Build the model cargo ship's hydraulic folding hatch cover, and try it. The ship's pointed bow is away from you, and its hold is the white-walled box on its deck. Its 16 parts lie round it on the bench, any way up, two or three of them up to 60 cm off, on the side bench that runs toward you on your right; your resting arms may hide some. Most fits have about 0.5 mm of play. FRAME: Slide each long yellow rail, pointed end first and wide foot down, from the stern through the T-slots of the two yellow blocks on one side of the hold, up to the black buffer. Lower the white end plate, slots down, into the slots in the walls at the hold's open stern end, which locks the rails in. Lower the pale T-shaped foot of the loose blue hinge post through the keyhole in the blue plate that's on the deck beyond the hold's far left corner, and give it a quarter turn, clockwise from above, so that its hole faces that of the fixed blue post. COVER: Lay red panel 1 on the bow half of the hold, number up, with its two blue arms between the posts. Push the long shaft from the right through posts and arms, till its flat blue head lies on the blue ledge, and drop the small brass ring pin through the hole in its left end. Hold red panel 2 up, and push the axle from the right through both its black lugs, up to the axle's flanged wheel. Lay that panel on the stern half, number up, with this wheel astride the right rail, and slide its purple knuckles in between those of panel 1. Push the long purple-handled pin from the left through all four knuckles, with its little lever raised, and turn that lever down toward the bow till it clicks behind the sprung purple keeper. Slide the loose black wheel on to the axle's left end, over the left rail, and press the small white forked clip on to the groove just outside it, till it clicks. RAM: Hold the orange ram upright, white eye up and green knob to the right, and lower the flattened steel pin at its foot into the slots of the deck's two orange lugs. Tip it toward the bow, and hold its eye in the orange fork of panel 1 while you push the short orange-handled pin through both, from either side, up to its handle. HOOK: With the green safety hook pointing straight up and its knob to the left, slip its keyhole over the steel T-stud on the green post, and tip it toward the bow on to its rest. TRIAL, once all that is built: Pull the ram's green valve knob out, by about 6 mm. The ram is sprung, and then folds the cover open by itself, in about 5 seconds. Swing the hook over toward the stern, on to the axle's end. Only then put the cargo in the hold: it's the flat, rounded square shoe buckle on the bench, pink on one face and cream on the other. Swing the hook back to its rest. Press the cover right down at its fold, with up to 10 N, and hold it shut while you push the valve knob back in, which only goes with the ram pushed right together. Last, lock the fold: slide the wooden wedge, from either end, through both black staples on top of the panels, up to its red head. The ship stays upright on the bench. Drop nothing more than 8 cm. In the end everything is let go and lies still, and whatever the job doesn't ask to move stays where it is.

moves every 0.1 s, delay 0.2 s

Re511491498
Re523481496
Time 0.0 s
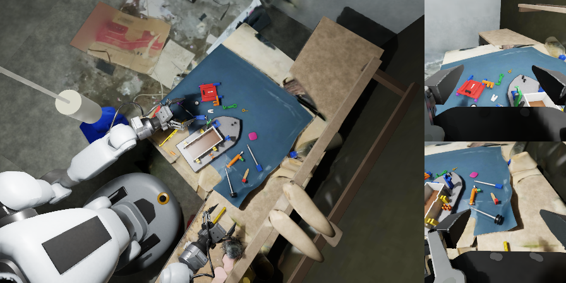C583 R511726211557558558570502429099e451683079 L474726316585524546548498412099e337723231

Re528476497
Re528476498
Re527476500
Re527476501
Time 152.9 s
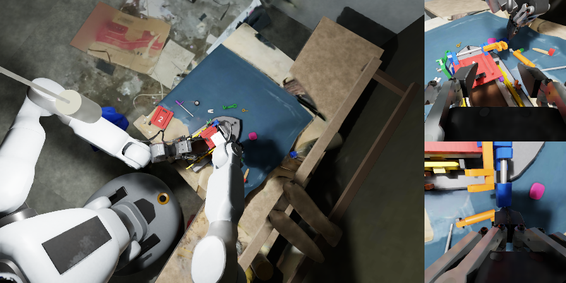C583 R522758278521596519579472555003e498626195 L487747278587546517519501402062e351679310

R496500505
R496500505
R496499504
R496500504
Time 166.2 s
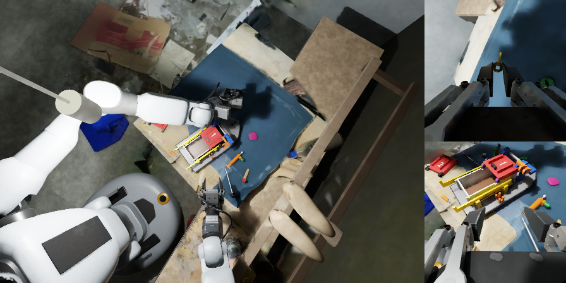C583 R494741245499561579600498503060e509630123 L527753349562556556500571429016e404665305

L503478504519505501490
L503477503518505500490
L505476501518506500490
L504476501518507500490e507488499
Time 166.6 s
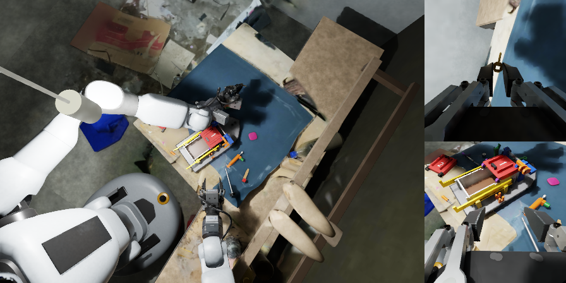C583 R494741245499561579600498503060e509630123 L527744352565540565494587452016e406662305

L504477498518507500490e507487499
L504476498518507501490
L504477496518507501490
L504476496518508500490
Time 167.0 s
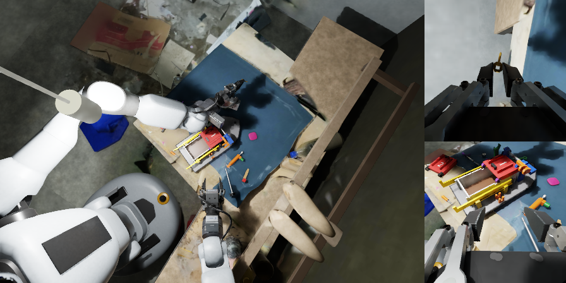C583 R494741245499561579600498503060e509630123 L528735354571523567489597478016e407659305

L504479494518509500490
L503480494517508500490
L502487496510504500490
L503487496509504500490e507490498
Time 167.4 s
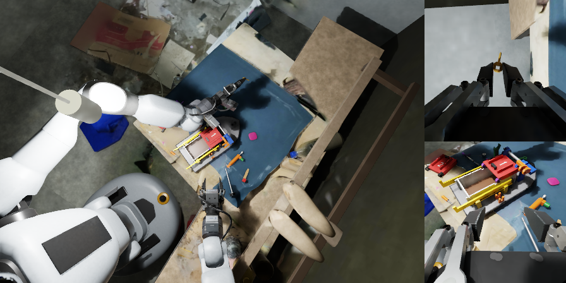C583 R494741245499561579600498503060e509630123 L528726352578507562487599505016e408657305

L504484494511506500490e508489498
L503486495510506500490
L503490497506504500490
L503491497505503500490
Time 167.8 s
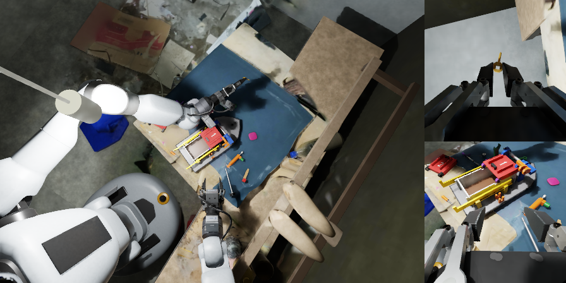C583 R494741245499561579600498503060e509630123 L528722351582499557487597520016e409655305

L503489496507504499490
L502489495507504499490
L502490496507504500490e505493498
L502491496506504500490e506492497
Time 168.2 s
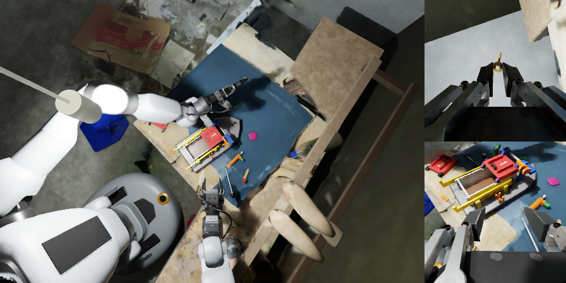C583 R494741245499561579600498503060e509630123 L529719349585494553488595529016e410654305

L503493497503503500490
L503495498
L503495498
L503496498
